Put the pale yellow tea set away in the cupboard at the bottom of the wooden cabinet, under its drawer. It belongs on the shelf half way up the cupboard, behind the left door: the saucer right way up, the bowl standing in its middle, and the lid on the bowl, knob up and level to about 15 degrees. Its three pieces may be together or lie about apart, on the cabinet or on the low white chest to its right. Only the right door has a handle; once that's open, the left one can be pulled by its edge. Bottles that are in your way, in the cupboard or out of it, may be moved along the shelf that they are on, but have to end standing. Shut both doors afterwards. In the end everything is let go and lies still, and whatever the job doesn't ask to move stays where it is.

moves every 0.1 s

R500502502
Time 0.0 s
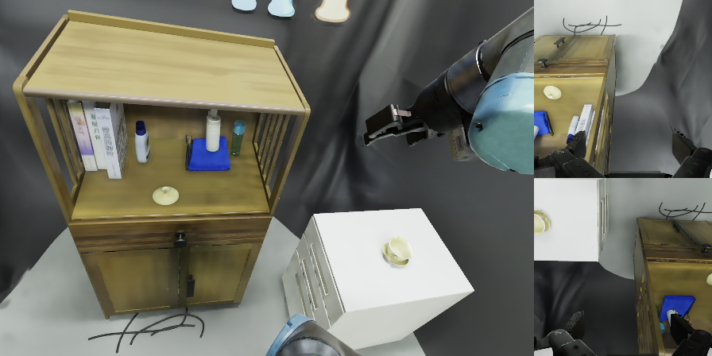C543 R567567363492588548402503478088 L391566328492586551401501483088

R500506506
R499514513499500500500
R497522520498500501500
R493530526497500501500
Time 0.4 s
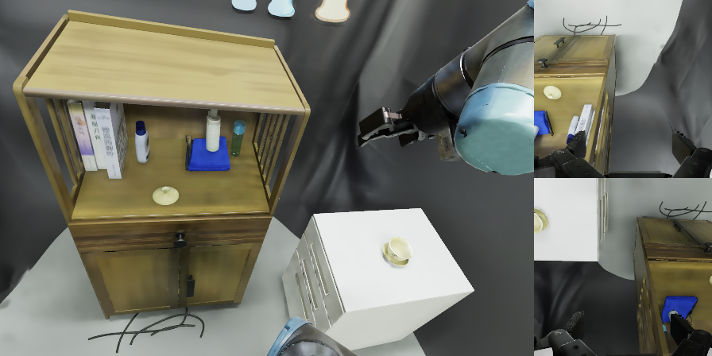C543 R567572368492588547402502478088 L391566328492586551401501483088

R489538531497500501500
R484546534497499500500
R477554535497499500500
R470561534496500500500
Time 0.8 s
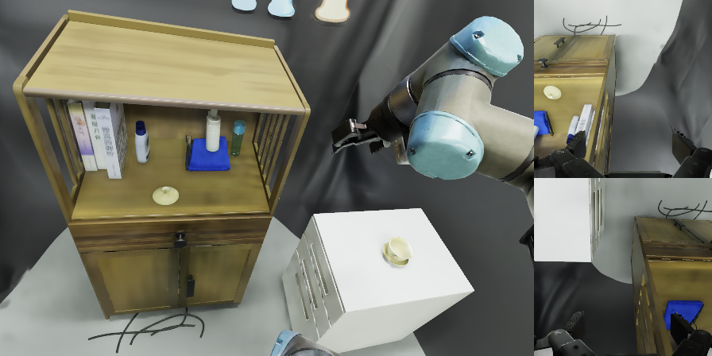C543 R561589380491590543403501478088 L391566328492586551401501483088

R462567531496500500500
R455572526497500500500
R448576518497500500500
R442579509
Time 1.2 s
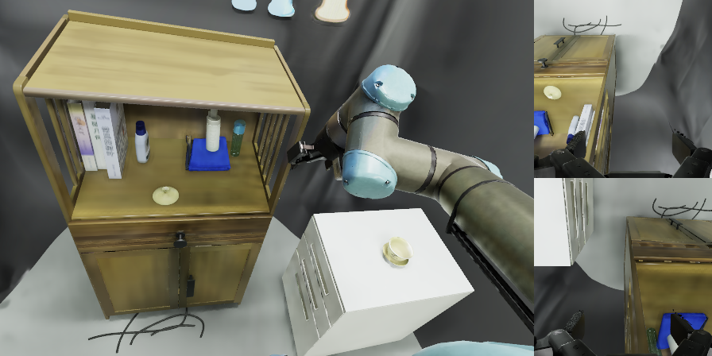C543 R544615390491591540402500478088 L391566328492586551401501483088

R439580499
R438580489499500499500
R440577479
R442574470
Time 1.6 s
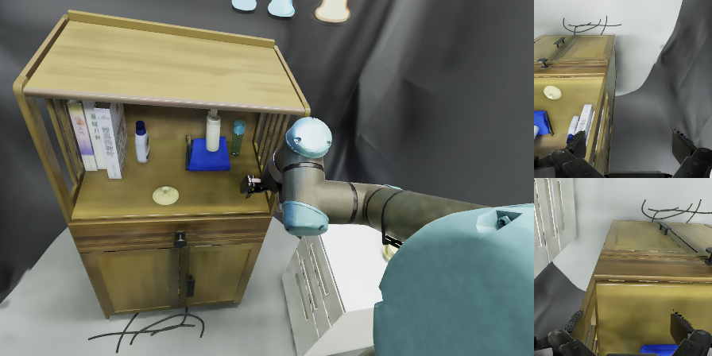C543 R522644386492592539402500478088 L391566328492586551401501483088

R447569462
R452564457
R460557454
R466550453501500499500
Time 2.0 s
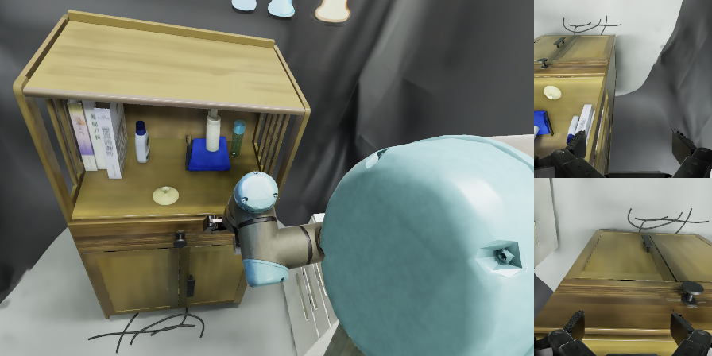C543 R505666372492592539402500478088 L391566328492586551401501483088

R473542454
R478535457501500500500
R484528462
R489522468501500500500
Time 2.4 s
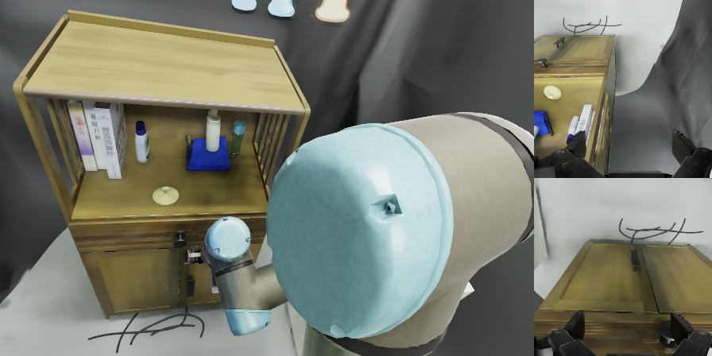C543 R497678357492591540402501478088 L391566328492586551401501483088

R493516476
R496510485
R499504494
R500501498
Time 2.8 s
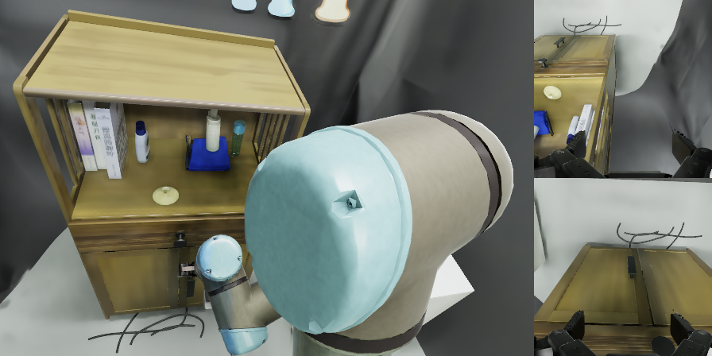C543 R495682352492591541402501478088 L391566328492586551401501483088

hold
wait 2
R499503502501500501500
R495509509
R489520517
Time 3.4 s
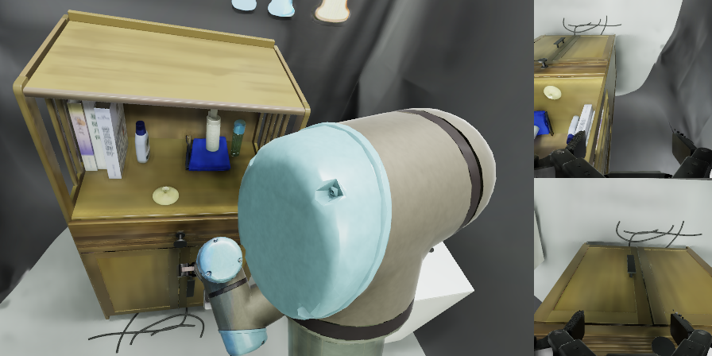C543 R494684354492591541402501478088 L391566328492586551401501483088

R483530527501501500500
R480542532502501501500
R479553534
R480564532503500501500
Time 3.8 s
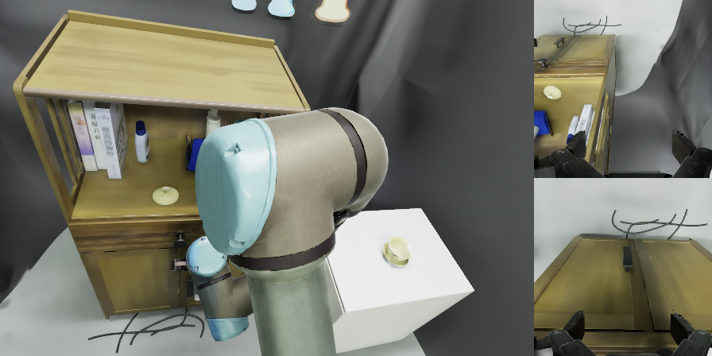C543 R487699365491590543402500479088 L391566328492586551401501483088

R483572529
R487577522503500501500
R491579516502501501500
R495577509503501501500
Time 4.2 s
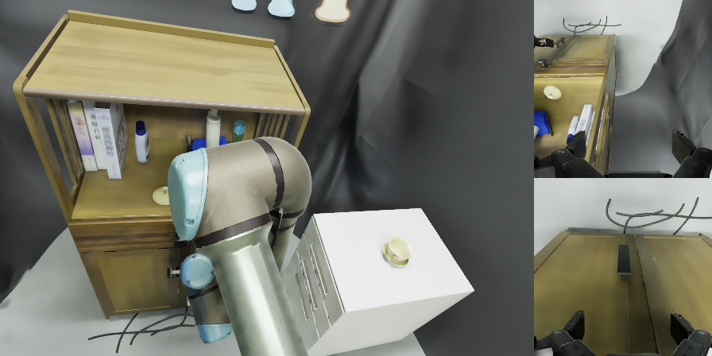C543 R483727373490588547402500480088 L391566328492586551401501483088

R499572504
R501561499502500501500
R503547497
R503530497
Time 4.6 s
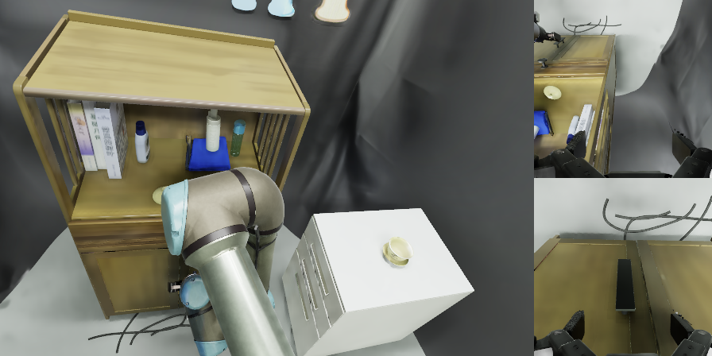C543 R484747373490587549402500480088 L391566328492586551401501483088

R501514498
R500504500
hold
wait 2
R499505504501500500490
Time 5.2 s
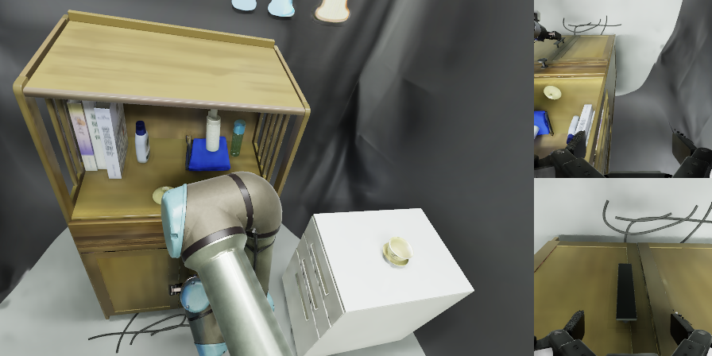C543 R484750373490587549402500480088 L391566328492586551401501483088

R498510506501500500490
R498514508500500500491
R498515508
R498515509
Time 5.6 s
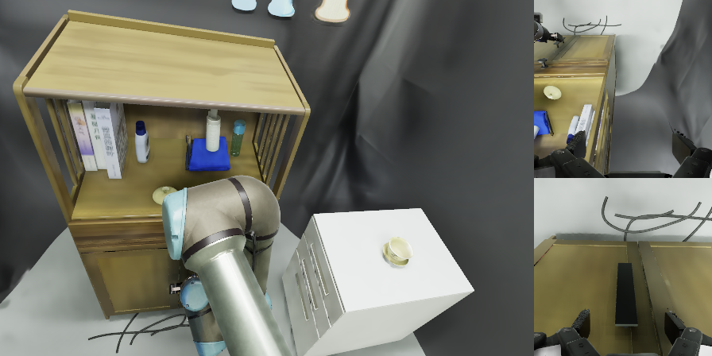C543 R483754375490587549402500480078 L391566328492586551401501483088

R499513507
R499513507
R499514507
R498515509
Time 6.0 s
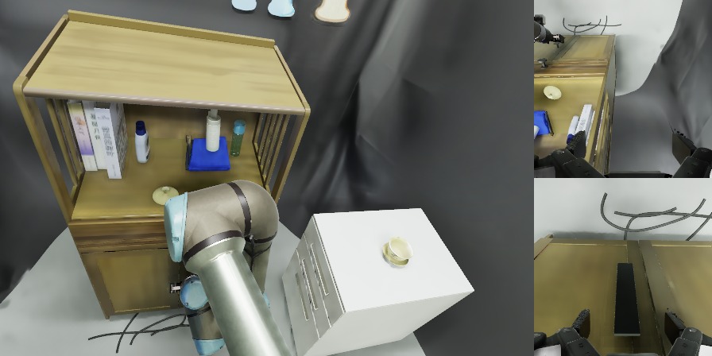C543 R482759378490587549402500480078 L391566328492586551401501483088

R498515508
R498515508
R499513506
R500507504500500500460
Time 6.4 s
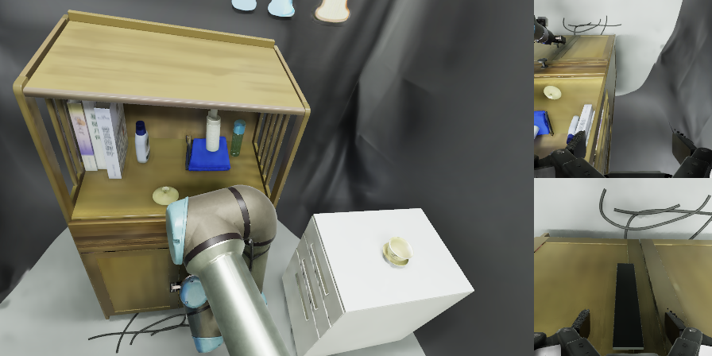C543 R482763381490587549402500480078 L391566328492586551401501483088

R500503501500500500460
R500500500500500500460
R500500500500500500460
R500500500500500500460
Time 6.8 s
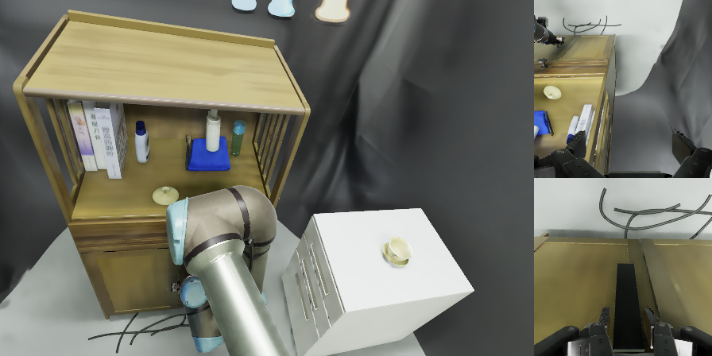C543 R482764381490587549402500480033 L391566328492586551401501483088

R500500500500500500463
R500500500500500500472
R500500500500500500472
R500500500500500500472
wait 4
R502500494500496500490
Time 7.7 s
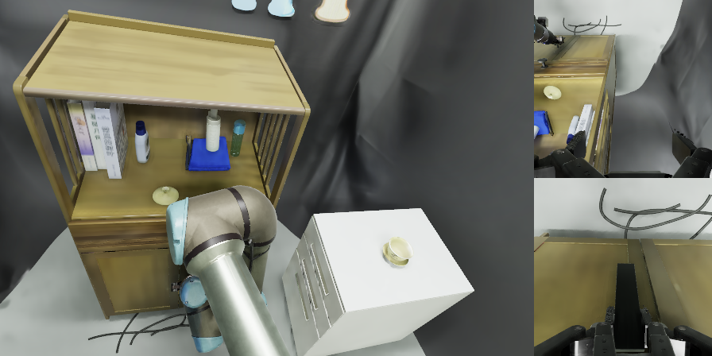C543 R482764381490587549402500480028 L391566328492586551401501483088

R505500489500492500490
R506500484500488500490
R505500488500490500490
R506500488500491500490
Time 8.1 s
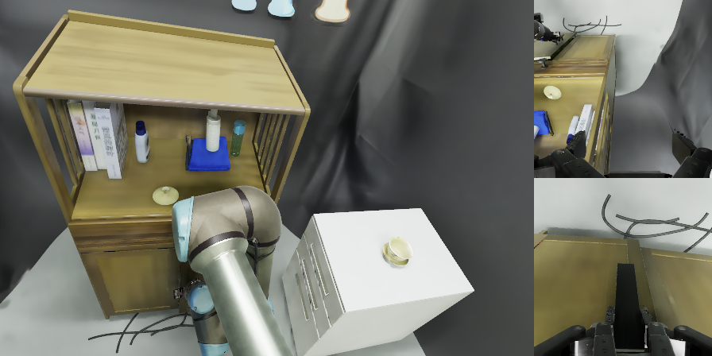C543 R483764376484587547405500468028 L391566328492586551401501483088

R507500487500491500490
R508500485500489500490
R508500485500488500490
R506501491500492500490
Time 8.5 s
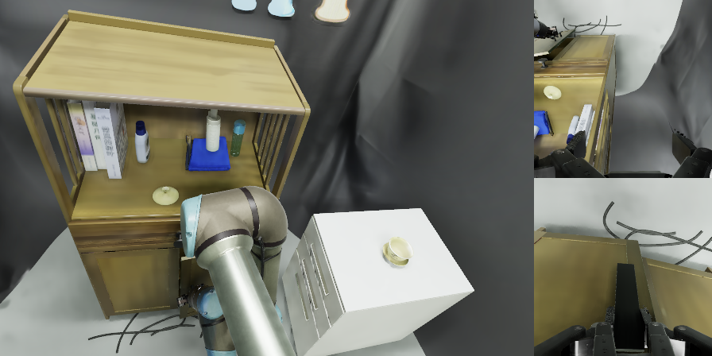C543 R486764371477587544410499455028 L391566328492586551401501483088

R506501491500493500490
R507501490500492500490
R510501485500489499490
R511501485500489499490
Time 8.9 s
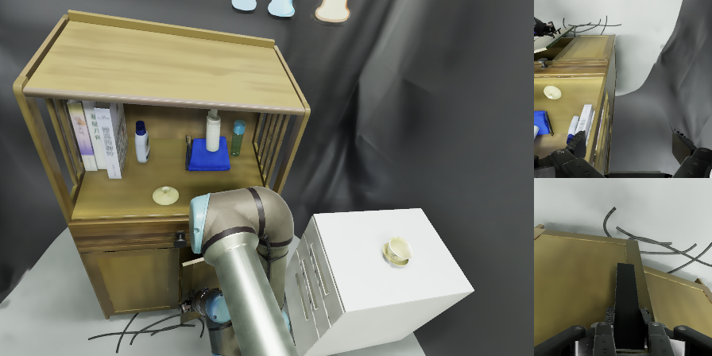C543 R488764367473587542416500446028 L391566328492586551401501483088

R507501491500493499490
R508501491500493500490
R509501490500491500490
R512500486500489500490
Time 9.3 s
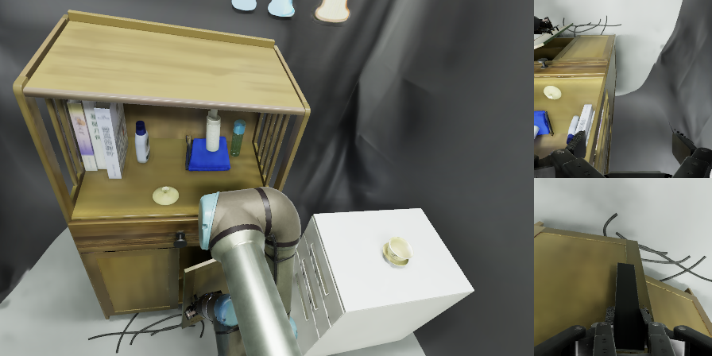C543 R490764363468587539423500437028 L391566328492586551401501483088

R512500487500489500490
R508500492500493500490
R508500493500492500490
R509501492500492500490
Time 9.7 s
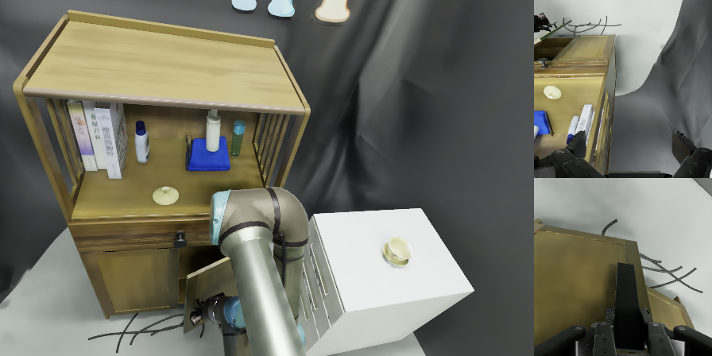C543 R493764360464587535430499429028 L391566328492586551401501483088

R513500489500489500490
R513500489500489500490
R509500493500493499490
R509500494501493499490
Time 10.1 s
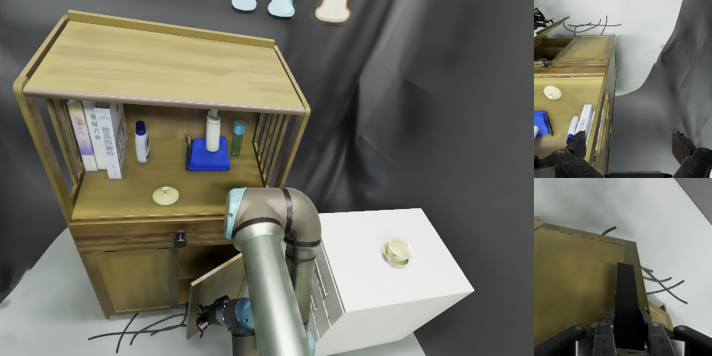C543 R497764356460587530439499421028 L391566328492586551401501483088

R510500493501492499490
R514500490500489500490
R514500490500489500490
R510500494500493500490
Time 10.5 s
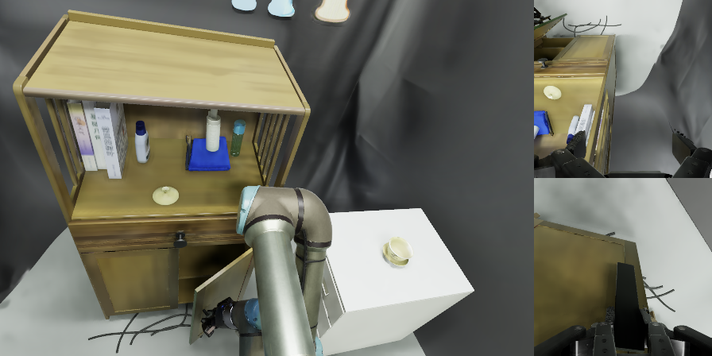C543 R501764352457587525449500414028 L391566328492586551401501483088

R510500494500493500490
R511500494500492500490
R515500492500490500490
R515500492501490500490
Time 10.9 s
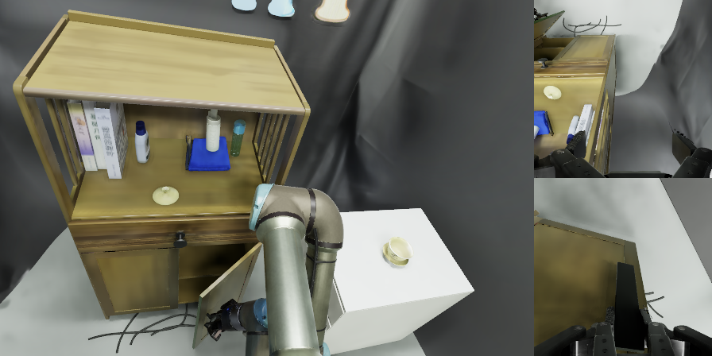C543 R505764349454587520459499409028 L391566328492586551401501483088

R512500494500492500490
R513500495500492500490
R513501495500493500490
R516500494501492500490
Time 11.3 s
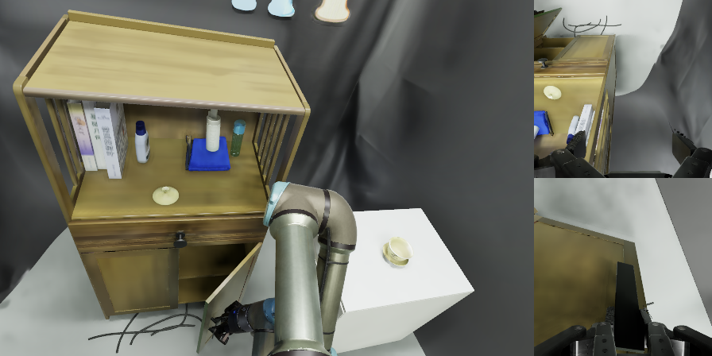C543 R509764346452586515468499405028 L391566328492586551401501483088

R516500495501492499490
R517500494500492499490
R514500496500493499490
R514500497500494500490
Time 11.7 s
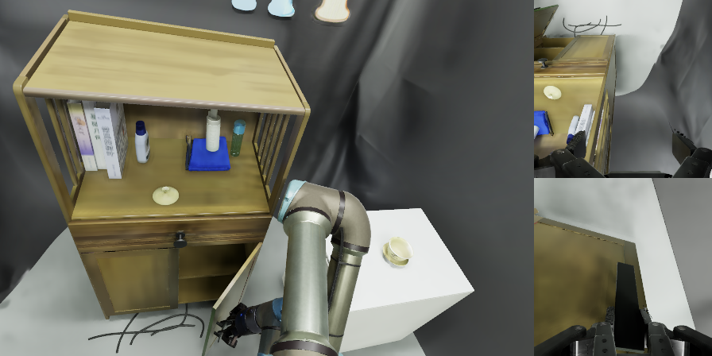C543 R514764344451587511478500402028 L391566328492586551401501483088

R514500497500493500490
R517500497500492500490
R517500497500492500490
R517500497501492500490
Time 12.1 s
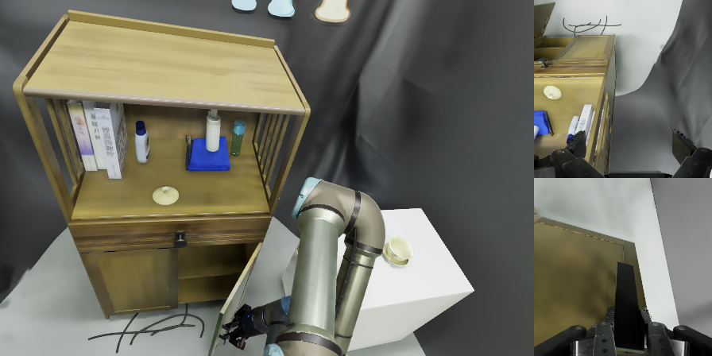C543 R519764342450586506487499401028 L391566328492586551401501483088

R515500498501493499490
R515500499501493499490
R516500499500493499490
R518500499500492500490
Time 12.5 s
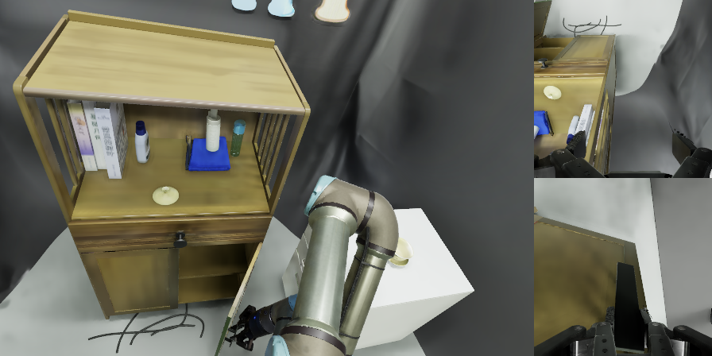C543 R524764341450586501497500400028 L391566328492586551401501483088

R518500499500492500490
R516500499500492500490
R510500500500496500528
R505500501501498499528
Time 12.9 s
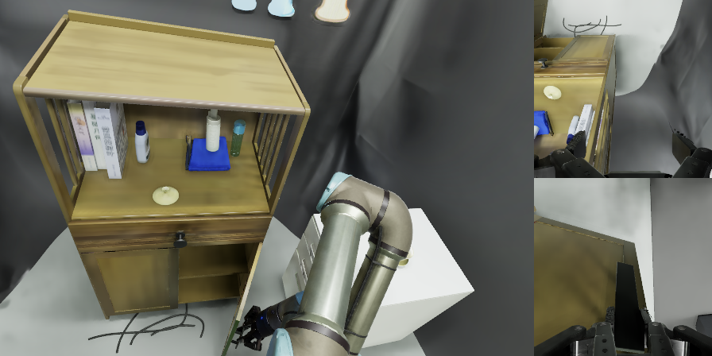C543 R529764340450586497505500400031 L391566328492586551401501483088

R501500502501500499528
R500500500500500500521
R500500499499500500508
hold
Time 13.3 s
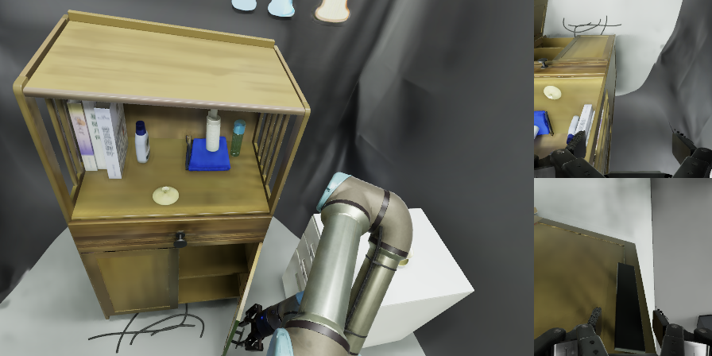C543 R529764340450587497505500400056 L391566328492586551401501483088

hold
hold
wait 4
R503485501
R507469501
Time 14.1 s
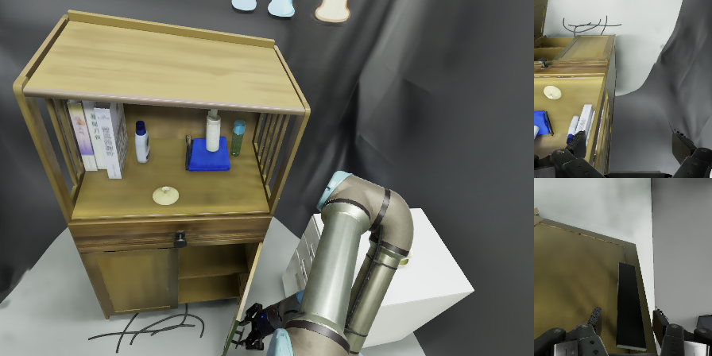C543 R530761340450587497505500400056 L391566328492586551401501483088

R511450505500501500500
R513443509500502500500
R514439517500504500500
R514441522500505500500
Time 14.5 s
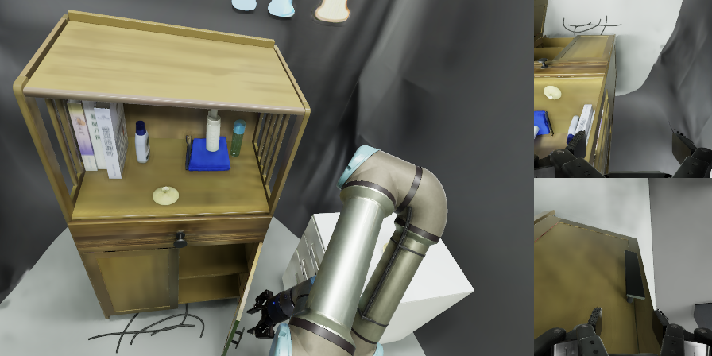C543 R535741344450587499502500400056 L391566328492586551401501483088

R513443527500507500500
R512443529500507500500
R513443529500509501500
R513443529500509501500
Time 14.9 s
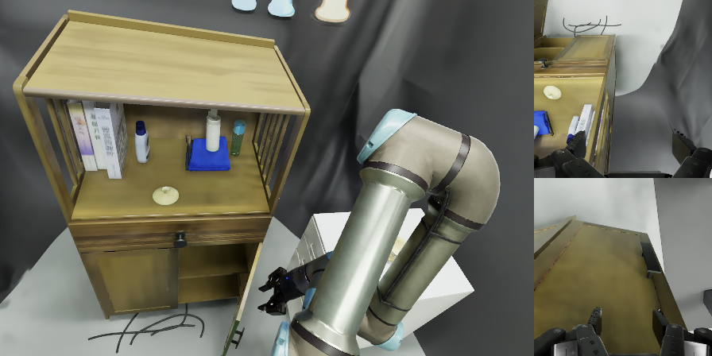C543 R540721355450587504492500400056 L391566328492586551401501483088

R515443528500511501532
R515443528501512501532
R518443526501515502532
R518444525501517502519
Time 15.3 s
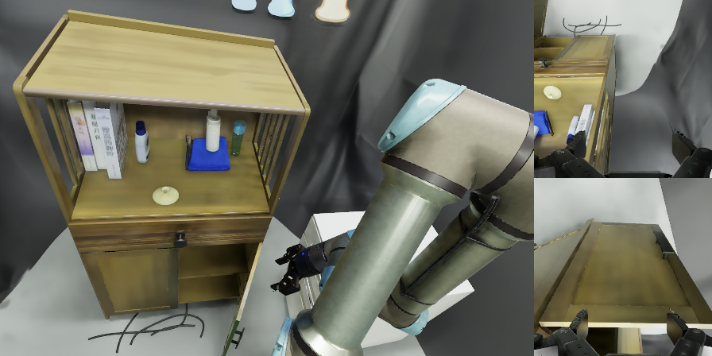C543 R546700365450586513476500403085 L391566328492586551401501483088

R520444525501519503506
R521444524501520503500
R522444523501521504500
R522445522501522503500
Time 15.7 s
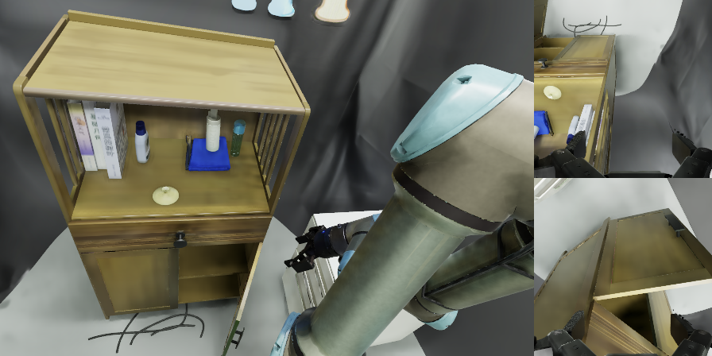C543 R554679373452583526452500412088 L391566328492586551401501483088

R519453520501519503500
R517460517501516502500
R510478509500508502500
R505491504500504501500
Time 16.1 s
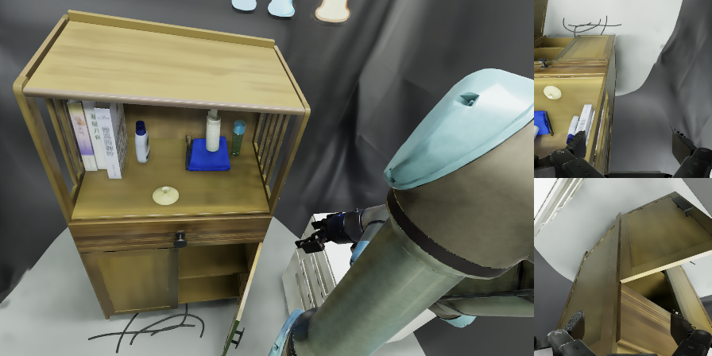C543 R559667378455582535438500421088 L391566328492586551401501483088

hold
hold
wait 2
L502502504
L506510515499499499500
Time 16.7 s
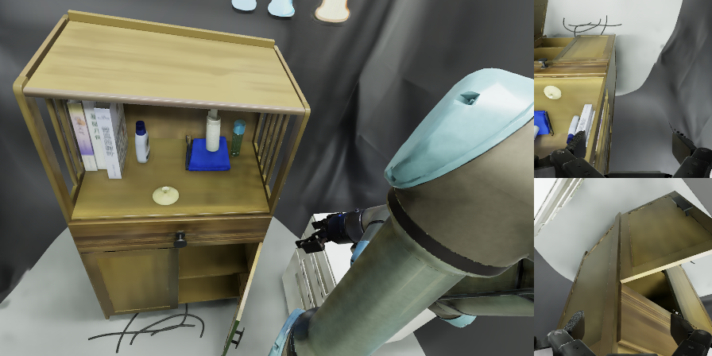C543 R559667378455582535438499422088 L391566329492586551401501483088

L514521532497497499500
L523535548495496498500
L535548560494495498500
L545562567493493498500
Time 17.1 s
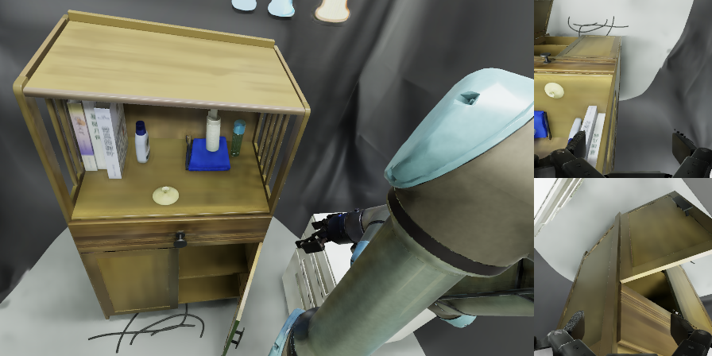C543 R559667378455582535438499422088 L401579346492589545403502478088

L557576570492492499500
L567589567492491500500
L577601560493491502500
L583611548494491503500
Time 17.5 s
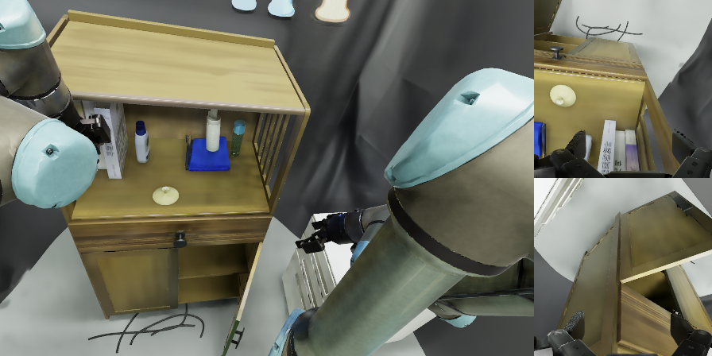C543 R559667378455582535438499422088 L427611369486592536406499467088

L586618535495491504500
L584623519497491505500
L580624504498491506500
L572623489500492507500
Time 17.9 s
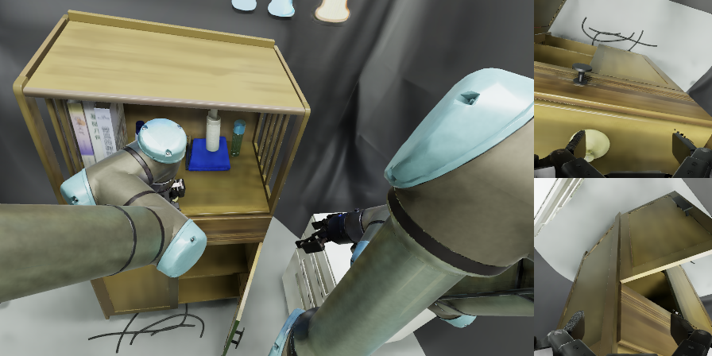C543 R559667378455582535438499422088 L457655374477592530410492457088

L563617478501493507500
L551609469503494507500
L539598465504495507500
L527586463505495506500
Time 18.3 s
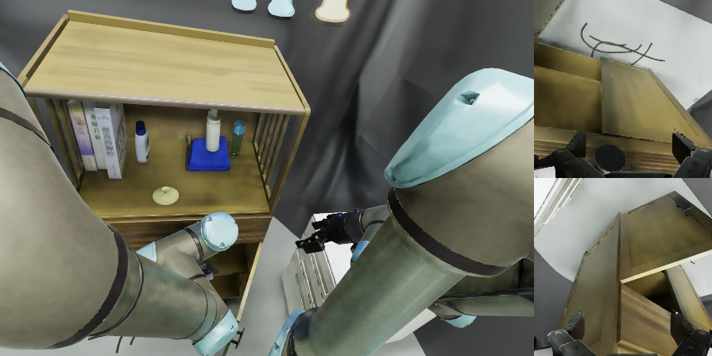C543 R559667378455582535438499422088 L475694363467589532415486450088

L519571466505496505500
L511556471504497504500
L506541478503499503500
L502525486502499502500
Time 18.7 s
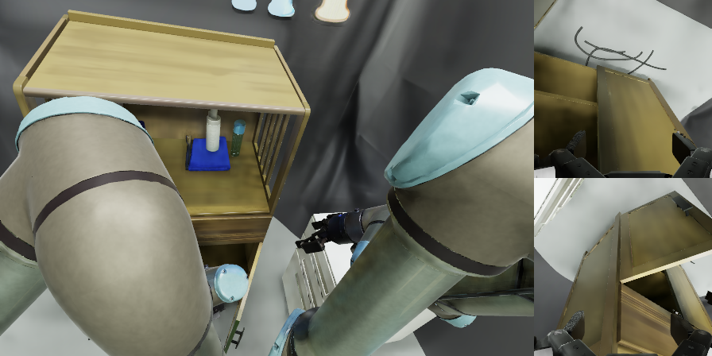C543 R559667378455582535438499422088 L479713353462586535417485446088

L501511493
L500503498
hold
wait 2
L498508509502497501500
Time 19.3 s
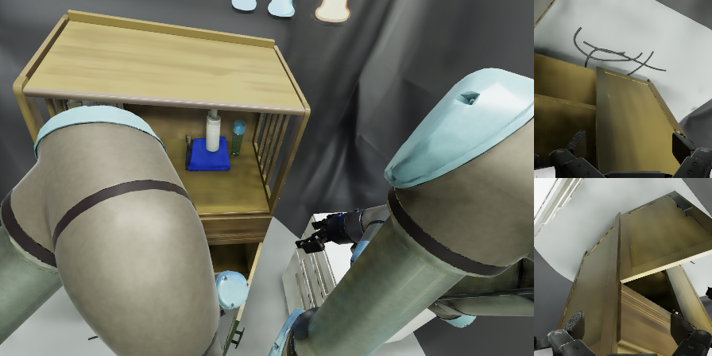C543 R559667378455582535438499422088 L479715352461585536418485445088

L493527531507488501500
L483552556513478502500
L470570569517472503500
L463571563517473504500
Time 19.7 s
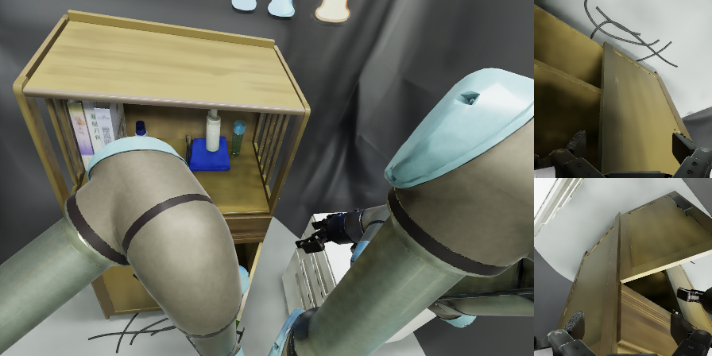C543 R559667378455582535438499422088 L473734371450578537435494424088

L468553542513480503500
L483526519506490501500
L495507504
hold
